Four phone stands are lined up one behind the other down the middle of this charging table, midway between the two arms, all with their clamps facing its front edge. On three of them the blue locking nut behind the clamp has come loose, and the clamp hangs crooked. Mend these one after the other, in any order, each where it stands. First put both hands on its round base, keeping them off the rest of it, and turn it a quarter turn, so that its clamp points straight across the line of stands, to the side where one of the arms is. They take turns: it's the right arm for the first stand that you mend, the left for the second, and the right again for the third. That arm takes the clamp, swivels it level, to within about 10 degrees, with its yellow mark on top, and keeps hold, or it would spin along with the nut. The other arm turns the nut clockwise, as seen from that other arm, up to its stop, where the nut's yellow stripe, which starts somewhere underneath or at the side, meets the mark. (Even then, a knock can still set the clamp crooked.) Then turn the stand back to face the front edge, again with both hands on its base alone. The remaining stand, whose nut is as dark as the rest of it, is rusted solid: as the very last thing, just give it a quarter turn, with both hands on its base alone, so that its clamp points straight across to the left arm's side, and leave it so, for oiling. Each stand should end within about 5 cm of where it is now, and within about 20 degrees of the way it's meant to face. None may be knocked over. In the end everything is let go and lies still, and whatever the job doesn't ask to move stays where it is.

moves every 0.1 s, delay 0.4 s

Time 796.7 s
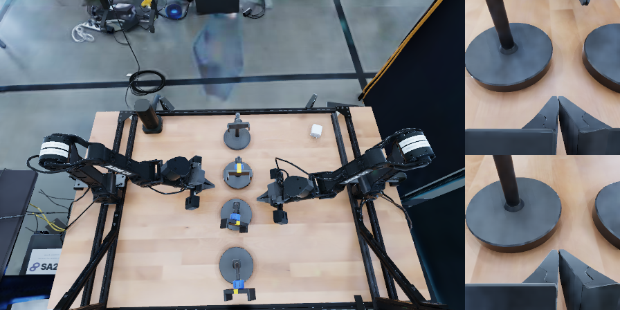C565 R526721309418557500500500600000 L486720320582558500499501400000

R500502484 L499500471
R499502479 L498501463
R499501488 L499501478
R499501488 L501500479
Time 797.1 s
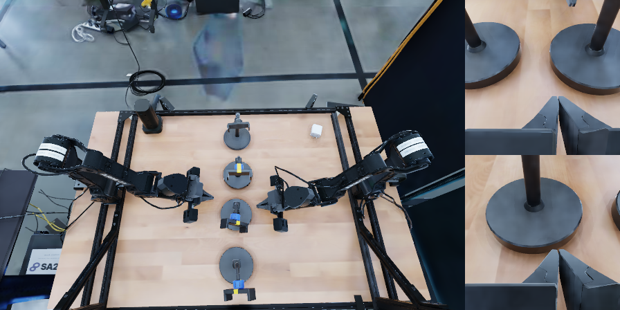C565 R526722303418557500500500600000 L486720310582557500500500400000

R499501484 L500501471
R500502479499500500500 L500501462
R500502488 L500501477
R499501487 L500501478
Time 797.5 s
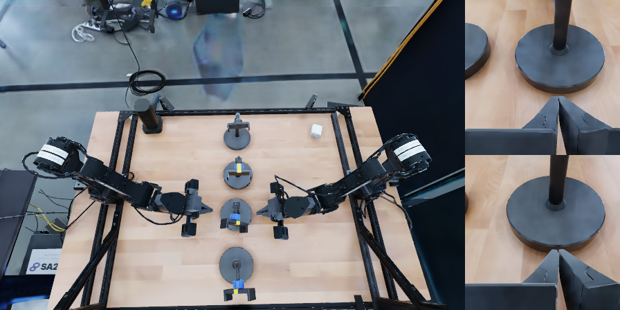C565 R525722297418557500499499600000 L485720298582557500500501400000

R499502484 L500501472499499500500
R499501480 L501501462
R499501488 L501501478
R500502488 L501501478
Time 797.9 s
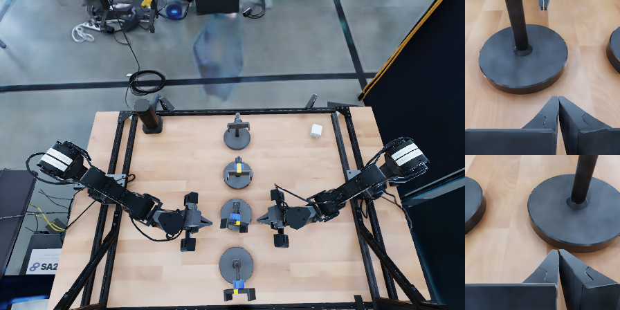C565 R525723291418557500500500600000 L485721287582557500500501400000

R500502484 L502502472
R499502479 L502502462
R499501488 L502502479
R500502488 L502502479
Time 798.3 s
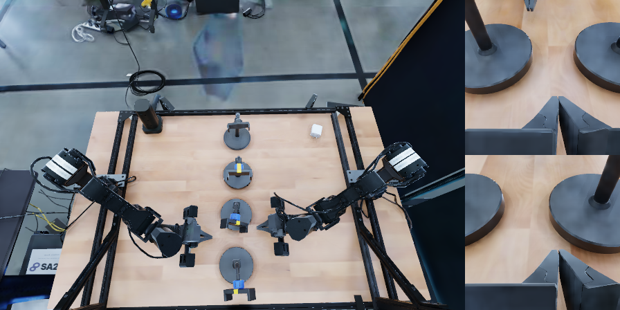C565 R525723284418557500500500600000 L485721276582557500500500400000

R500502485 L503504472
R499502481 L503503466
R500502488 L502502478
R500501490 L502503483
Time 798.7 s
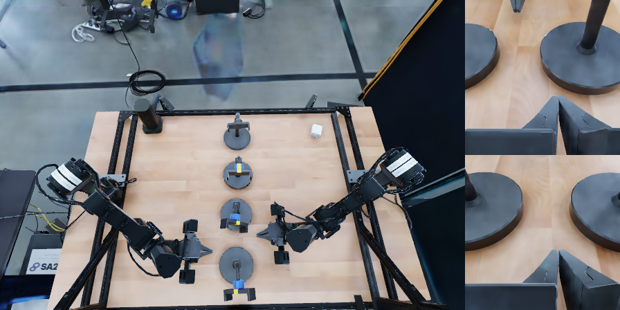C565 R525724278418557500500500600000 L486722265582557500500500400000

R499501491 L503503483
R499501491 L502503484
R500501493499500499500 L502502487
R500501494 L501503490
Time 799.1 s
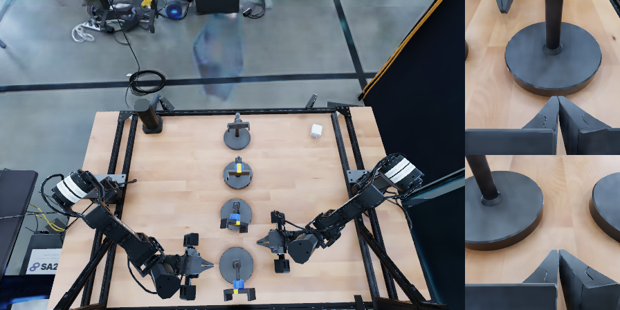C565 R524725272418557500500499600000 L487723254582557500500501400000

R500501494 L501503491
R500501496 L501501493
R500500496 L502500494
R500501497 L501501496
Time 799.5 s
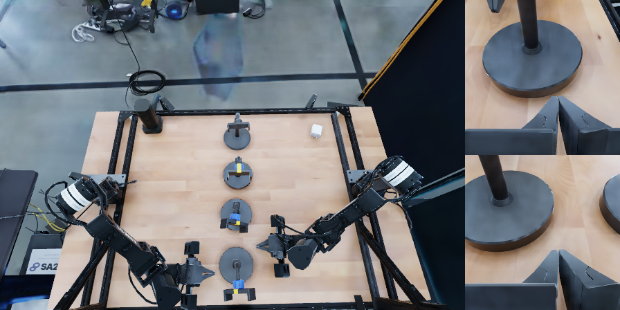C565 R524725269418557500500500600000 L488724248582557500500501400000

R500501498 L501501495
R500501498 L501502495
R499500498 L501502496499500500500
L501501498
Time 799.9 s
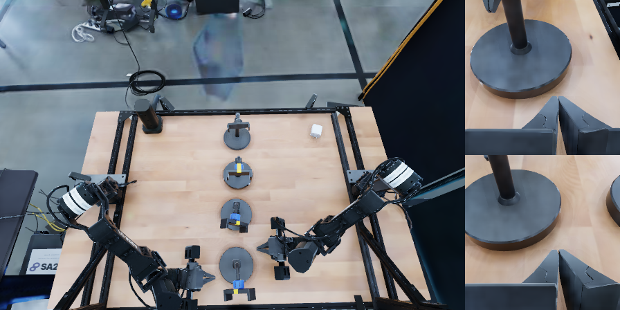C565 R524725268418558500500500600000 L488725246582557500500501400000

hold
hold
hold
R490504504 L509504496
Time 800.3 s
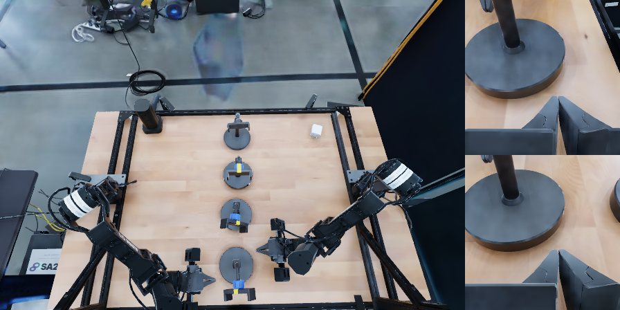C565 R524725267418558500500500600000 L489725244582557500500500400000

R479508507 L520507492
R481508503 L519507497
R489506495 L512505505
R494501489 L508503512
R496496487 L508502516
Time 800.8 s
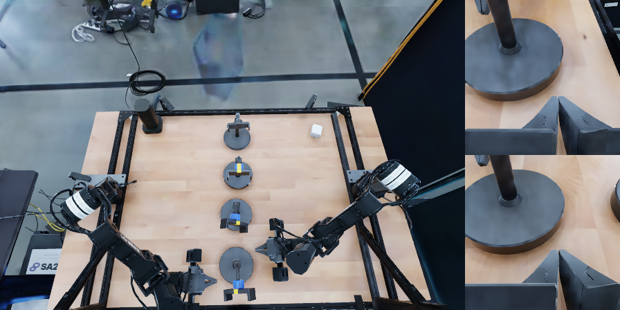C565 R522726267418558500500501600000 L491726243582557500500500400000

R501496488 L501501514
R505497488 L497500514
R505497486 L495499516
R505498487 L496499517501497500500
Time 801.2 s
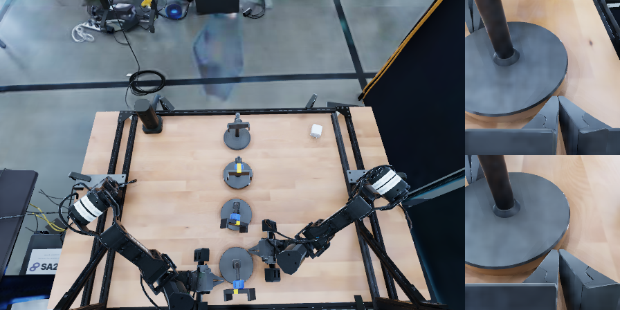C565 R517728266418558500500500600000 L495728244582557499500499400000

R503498488 L497500516
R502498488 L498499515
R500498488 L499499516
R500499488 L501498515
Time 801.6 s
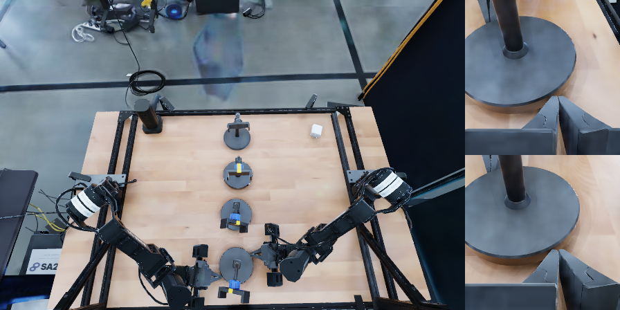C565 R520728263419559502501498600000 L493728247581558496496499400000

R498498487 L502499516
R498498486 L503499516
R496497487 L504498517
R495497489 L505496515
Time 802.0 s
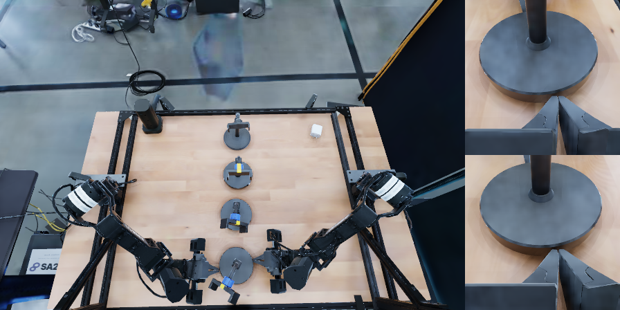C565 R521729258419559500499499600000 L491729252581559498498499400000

R493497490 L506496514
R492497491 L507495512
R490496493 L508495510
R489497495 L509495508
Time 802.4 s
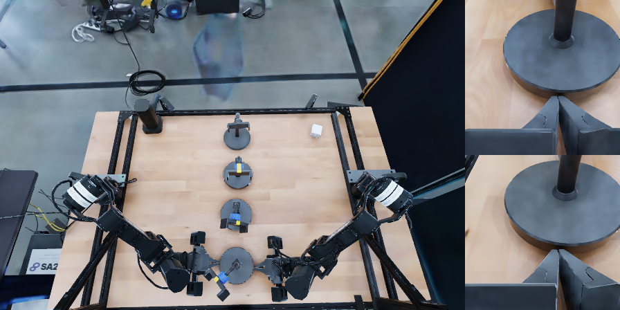C565 R522729253419559499498499600000 L491729258581559499499500400000

R488498495 L510494505
R487498496 L511494504500500498500
R495498494 L505496504
R503499493 L499499505
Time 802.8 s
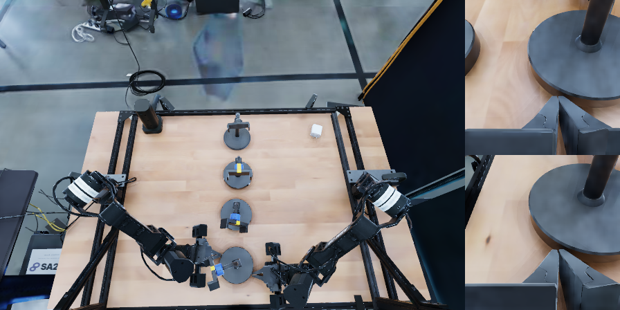C565 R520729248419559498497500600000 L493729264581559502501502400000

R509493496 L493494503
R512488496 L488489504
R515482498 L485482503
R517479500 L483478502
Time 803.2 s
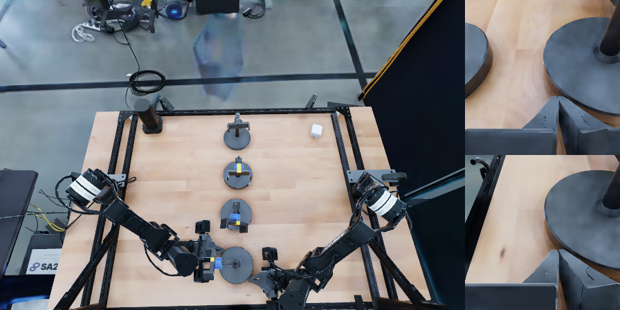C565 R517728244419558498498500600000 L495728266581558502501502400000

R511486501 L489485501
R504496501 L496495500
hold
hold
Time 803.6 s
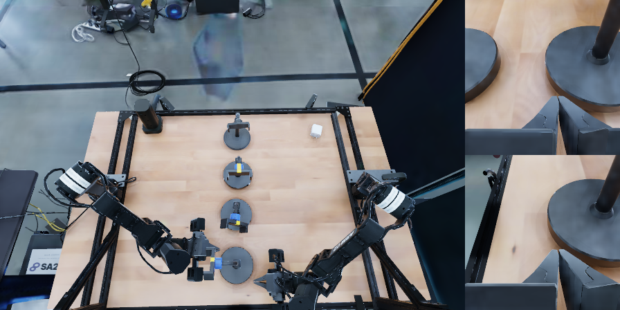C565 R522723243418557500500500600000 L491722267582557500500501400000

hold
hold
R498496501503500500500 L498495500503501498500
R496490503507500500500 L496490499506502496500
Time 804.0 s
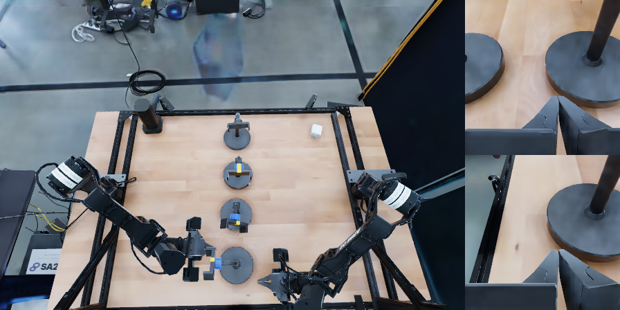C565 R524720243418557500500500600000 L489720267582557501500501400000

R494482503511501500514 L493486498510503494514
R493478504514501500507 L491482497512504493509
R492474504516501500512 L490479495515505492519
R492473505518500500506 L490477495516505491511
R492473505518501499514 L490476495516504490522
R493473505518501499511 L491475495516504490515
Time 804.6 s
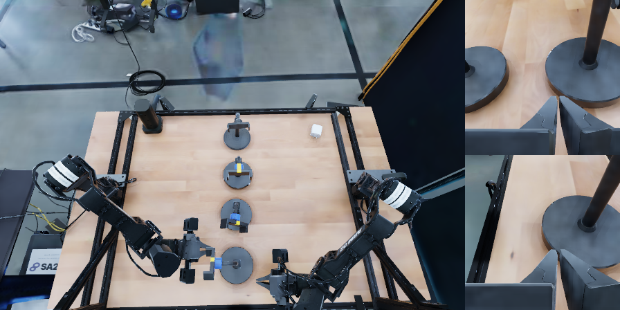C565 R522715244418557506500489599005 L487716266585552503497510401006

R492472505518501500516 L492476495516504490523
R491472505518500500511 L492476495516505491515
R491473505518500500516 L492476494516505491523
R490473505518501500511 L492475493516505491515
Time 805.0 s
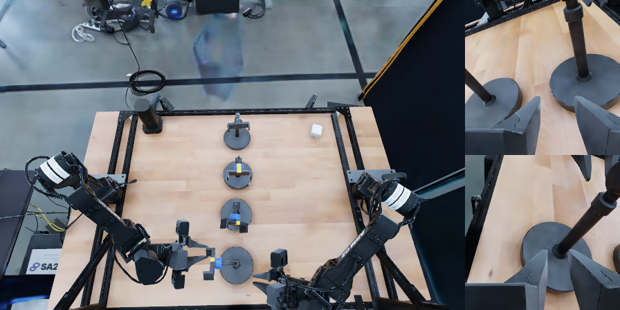C565 R518705246418554520501466594017 L483706264592539507493532405030

R489473505519501500512 L493475494516505490516
R489474504518501500507 L494475493516505490508
R487475504518500499505 L495475493516505490505
R485475504518500499500 L496476492516505491500
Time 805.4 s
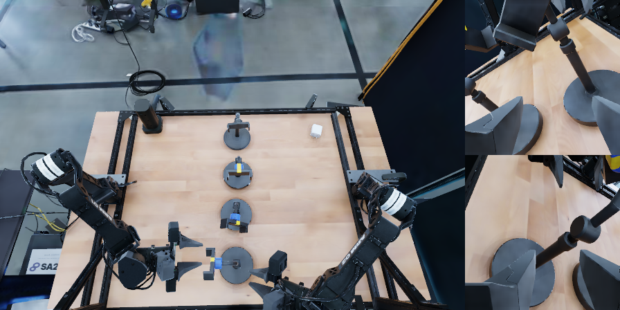C565 R515695247418549531500446584032 L481698262596527507492550414054

R483476505518501500500 L499476490517505491500
R482478505518501500500 L502476489516505490500
R488487503511501500500 L502486493510503494500
R496495500504500500500 L500494497503501498500
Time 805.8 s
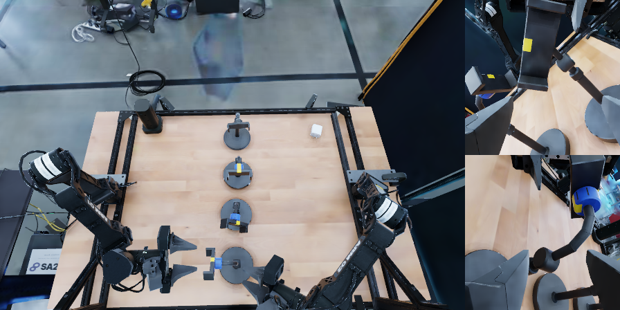C565 R510683249419538544501425566043 L478686259599510503495571430069

hold
hold
hold
hold
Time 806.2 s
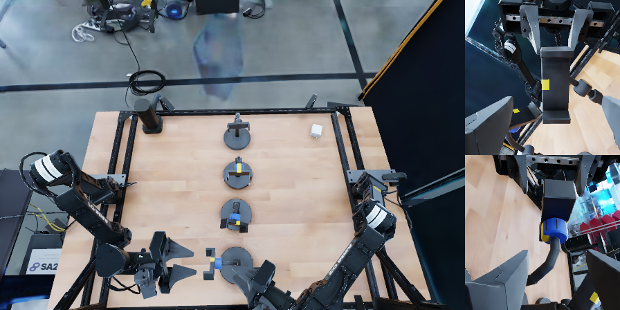C565 R504676250419529551500413550043 L479679255600499498500582443069

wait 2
R493502505 L509500500500500500492
R486505510 L517500500500500500492
R489504508 L514500500501500500495
R492503505 L511500499501500500491
R491503505 L512501500501500500492
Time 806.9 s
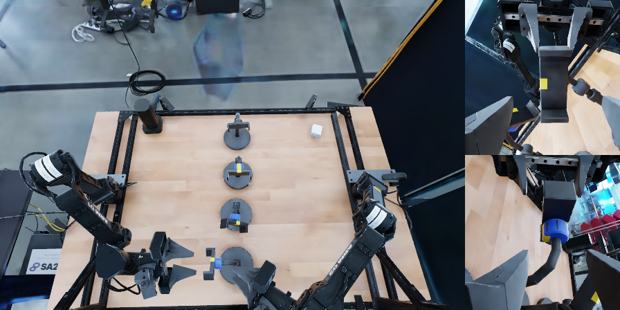C565 R504676250419529551501414551043 L479679255600500499499582443068

R490504506 L513500500500500500495
R491503506 L510500499
R494502504 L507500499
R495502504 L506501500500500500491
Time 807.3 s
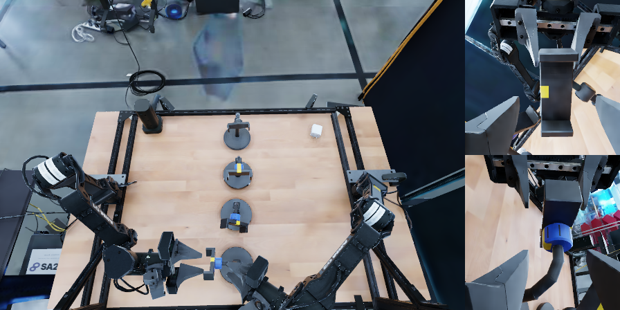C565 R500678253419529551501414551043 L484679256600500499500582443057

R495502503 L506501500501499500491
R496501502 L505501499501500500495
R496501502 L505500499
R496502502 L505501500
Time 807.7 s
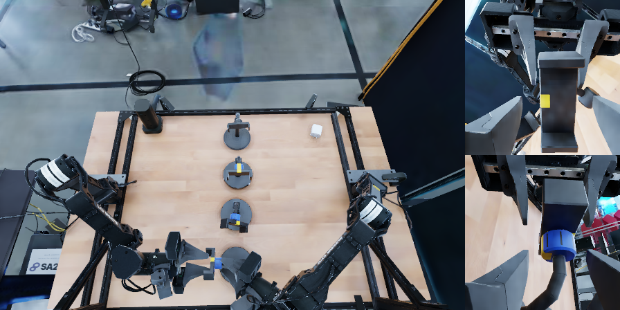C565 R496679255419529551501414551043 L488679255600500499500582443053

R497502502 L504500500
R498502501 L502501500500500500472
L501501500500500500472
L500501500500500500482
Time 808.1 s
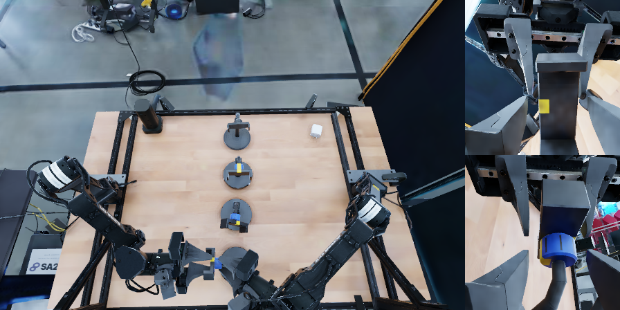C565 R495679256419529551501414551043 L490679255600500499500582443046

L500500500500500500489
L500500500500500500489
L500501500500500500489
L500501500512500500490
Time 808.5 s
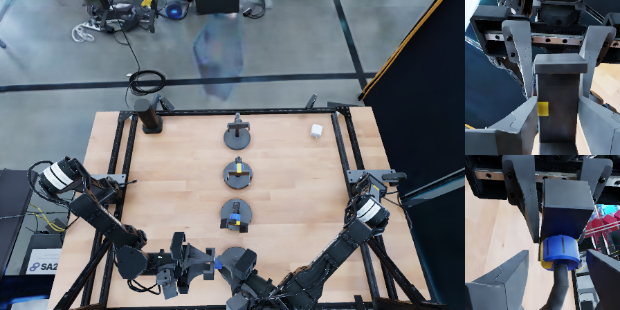C565 R494680256419529551501414551043 L491679255600500499500582443030

L500500500523499500490
L500500499529499500490
L500500500529499500490
L500500500529500500490
L500500500529500500490
L500500500517500500490
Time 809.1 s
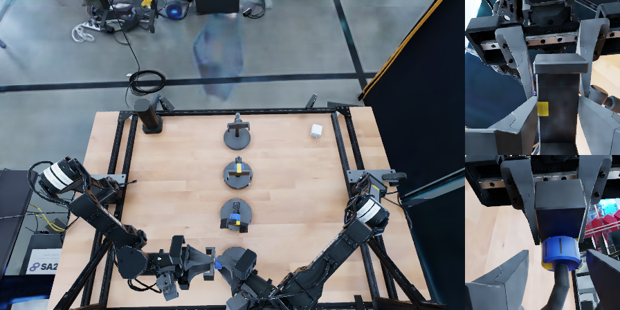C565 R494680256419529551501414551043 L491679255600500499500592461030

L500500500506500500490
hold
hold
R500500500501499500474
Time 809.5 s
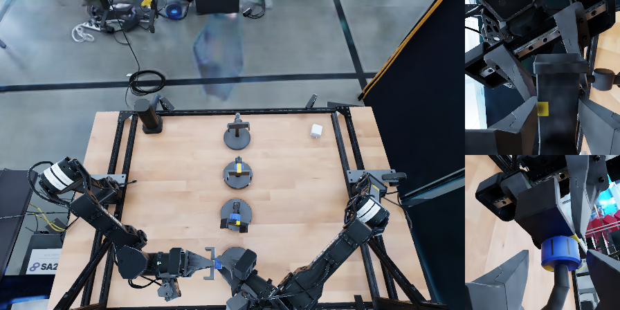C565 R494680256419529551501414551043 L491679255600500499500600498030

R500499500500499500474
R500500500492499500483
R500500499484500500491
R500500500481500500491
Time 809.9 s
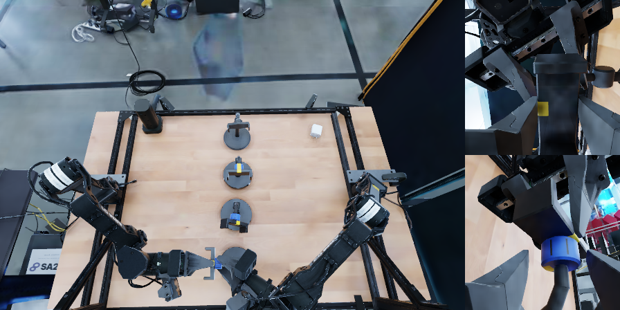C565 R494680256419529551501414551043 L491679255600500499500600500030

R500500499481499500491
R500500499481499501490
R500501500481499501490
R500500499480499501490
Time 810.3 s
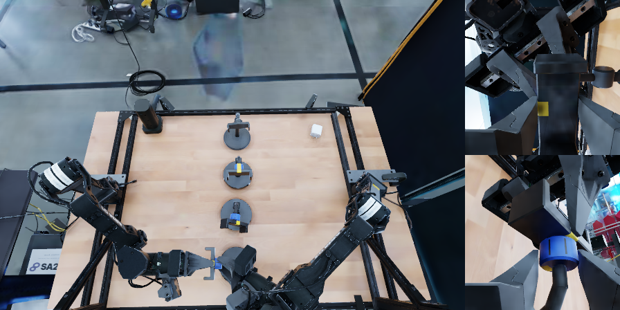C565 R494680256419535546501421561028 L491679255600500499500600500030

R500501500480499500490
R500500499481499500490
R500500500481499500490
R500501500481499500490
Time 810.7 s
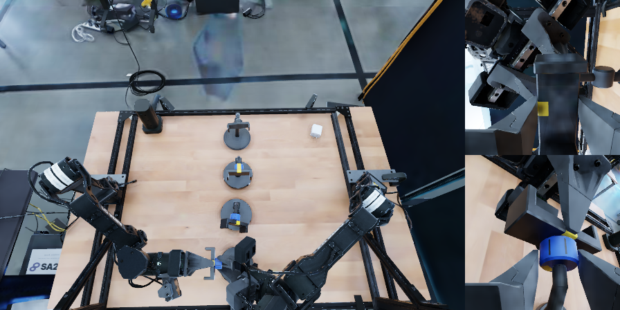C565 R494680256418546535501440580028 L491679255600500499500600500030

R499501500481499500490
R500501499481499500490
R500501500481500500490
R500499500481499501490
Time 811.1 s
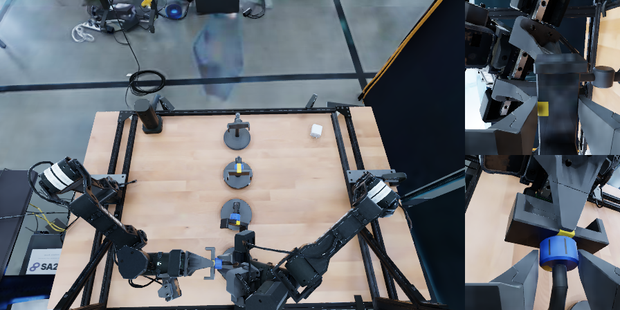C565 R494680256418553523501461592028 L491679255600500499500600500030

R500500500481499501490
R500500500481499501490
R500500499481499501490
R500501500489500500518
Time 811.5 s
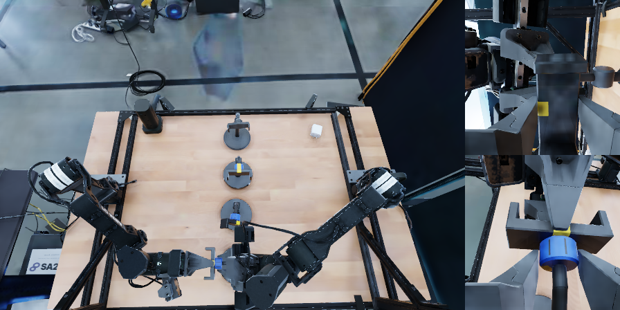C565 R494680256419558506501490600028 L491679255600500499500600500030

R500501500497500500518
R500499500500500500514
hold
hold
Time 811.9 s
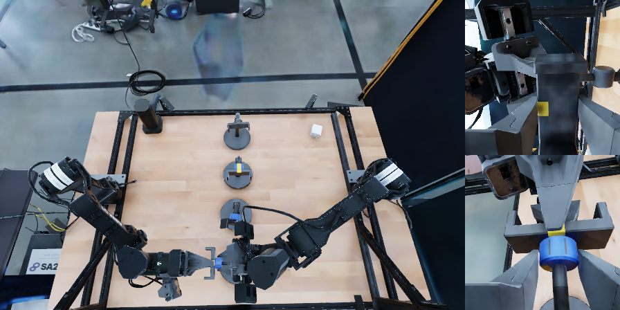C565 R494680255418557491501516599029 L491679255600500499500600500030

hold
hold
R500500501508500501500
R500501501516500500500
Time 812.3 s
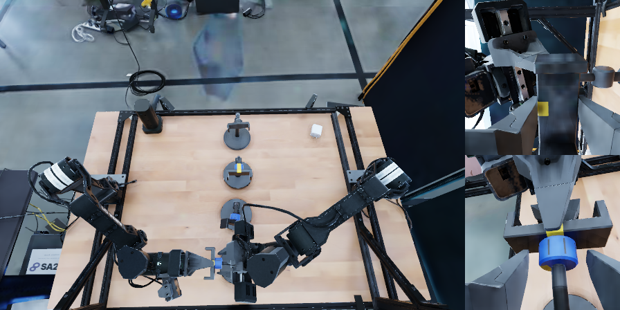C565 R494680255419557491501518598043 L491679255600500499500600500030

R500499501520500500500
R500500501520501500500
R500499500519501500500
R500499501519501500500
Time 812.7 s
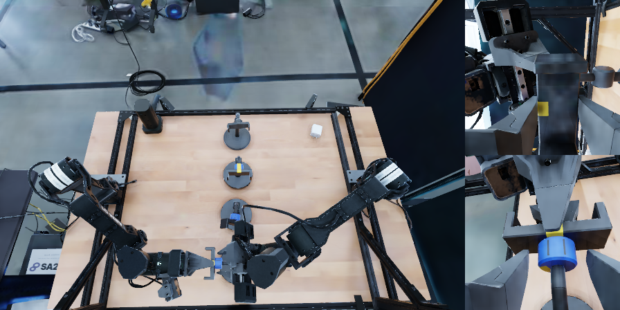C565 R494680256418557494501511599043 L491679255600500499500600500030

R500499501519500499500
R500500501519500500500
R500499501519501500500
R500500501519501500500
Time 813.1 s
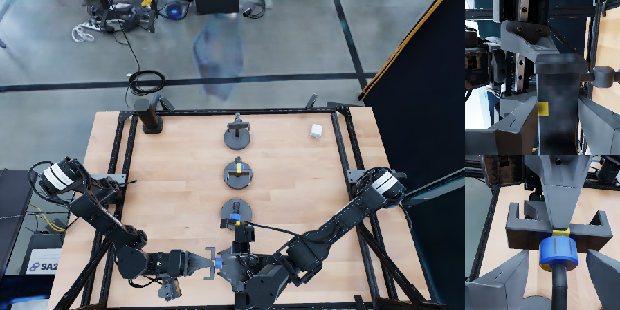C565 R494680256418557510501484599043 L491679255600500499500600500030

R500499501519501500500
R500500500520500500500
R500499500520500500500
R500499501519501500500
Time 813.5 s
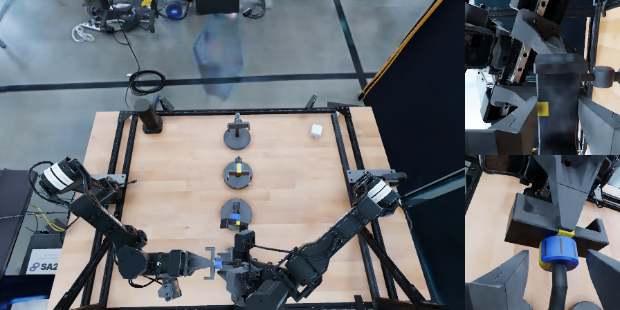C565 R494680256418552525501458591043 L491679255600500499500600500030

R500499501519501500500
R500499501520501500500
R500499501520501499500
R500499501519501499500
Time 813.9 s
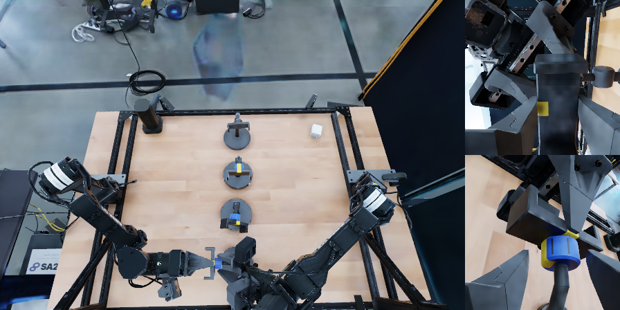C565 R494680256418544537500435576043 L491679255600500499500600500030

R500499500511500500500
R500500500504500500500
hold
hold
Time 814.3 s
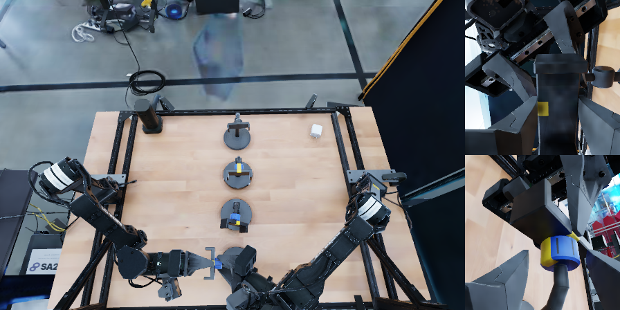C565 R494680257419532548500417556043 L491679255600500499500600500030

hold
hold
hold
hold
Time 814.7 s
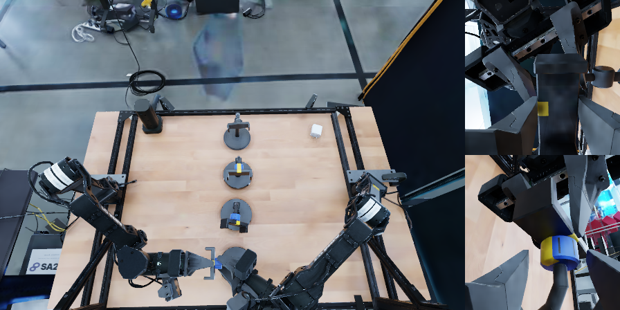C565 R494680256419529550500413550043 L491679255600500499500600500030

R500500500500500500475
R500501500500500500475
R500500500492500501482
R500501500484500501491
R500500499480500500491
R500500500480500500490
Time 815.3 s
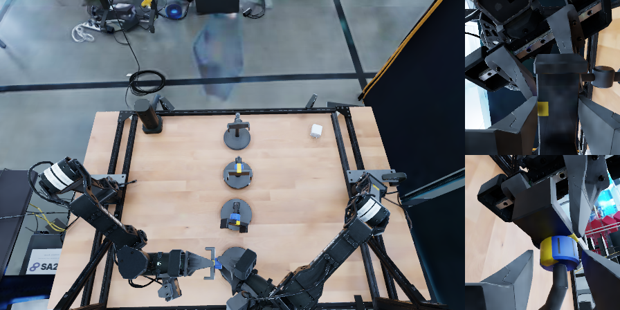C565 R494680257419529551500413550036 L491679255600500499500600500030

R500500500481499501490
R500501499481499501490
R500501499481499500490
R500500499480500500490
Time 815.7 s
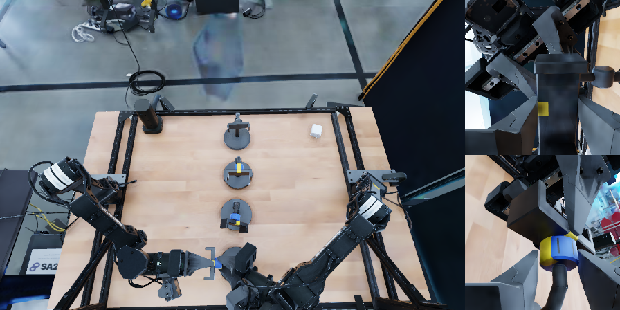C565 R494680257419538544501425567028 L491679255600500499500600500030

R500501499480500500490
R500501499481499500490
R500501499481499500490
R500500499481500501490
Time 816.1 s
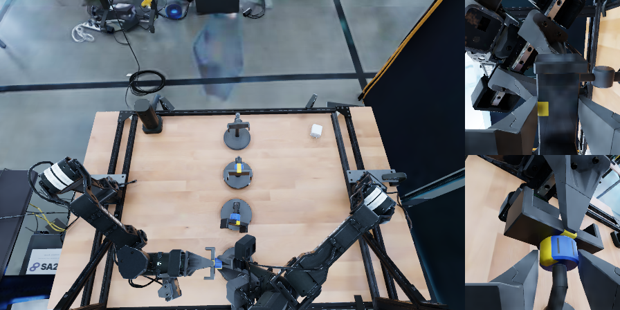C565 R494680256418548532501446584028 L491679255600500499500600500030

R500500499481500500490
R501501499481499500490
R501500500480499500490
R500500500480499501490
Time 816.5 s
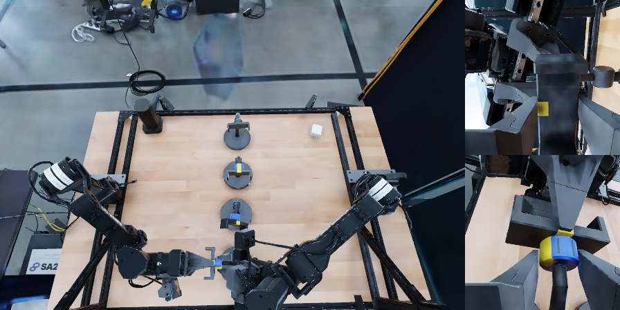C565 R494680256418555518501470595028 L491679255600500499500600500030

R500501499481499500490
R500501500481500500490
R501501500489500500517
R501500501496500500517
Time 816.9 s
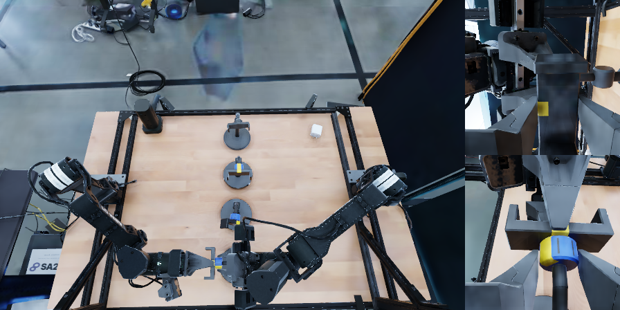C565 R494680256418558502501497600028 L491679256600500499500600500030

R500500500500500500514
hold
hold
hold
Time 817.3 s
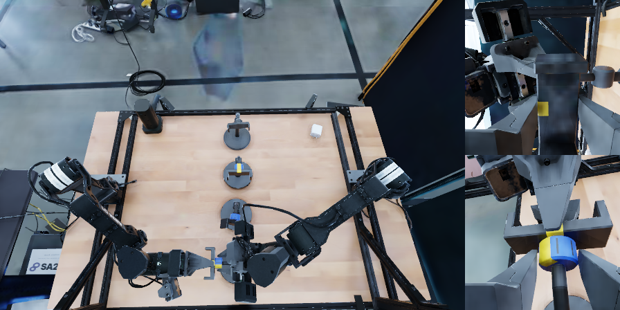C565 R494680255418557491501518598030 L491679255600500499500600500030

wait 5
R500500500508500500500
R500500500516501500500
R500500501520501500500
R500500501520501500500
R500500501520500499500
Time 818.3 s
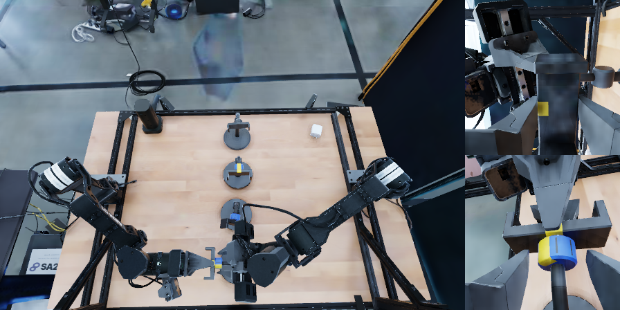C565 R494680255418557491501516599042 L491679255600500499500600500030

R500500501520501499500
R501500500520500500500
R500500501520501500500
R500500500520501500500
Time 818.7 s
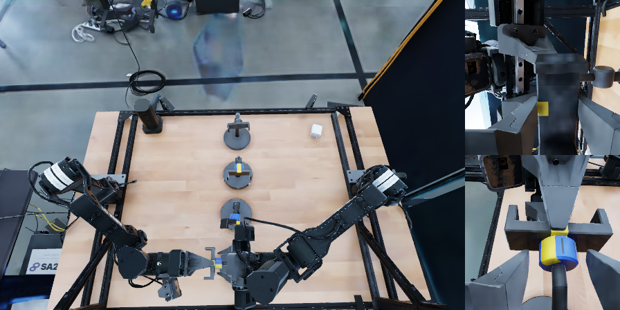C565 R494680256418557507501490599042 L491679255600500499500600500030

R500500501520501499500
R500500501519500499500
R500500500520500500500
R500500500520501500500
